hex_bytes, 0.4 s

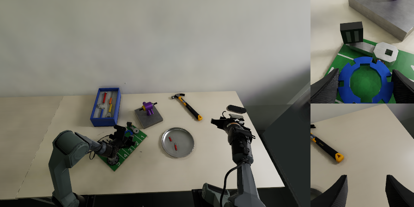R 349 630 414, 25 65 72, 94 1 -33, 47. L -174 851 464, 23 62 75, 95 1 -31, 62. Camera 895, 0 77 64, 100 0 0

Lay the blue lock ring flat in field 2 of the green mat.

80080080080080080088A8087FD7F6800800800C99
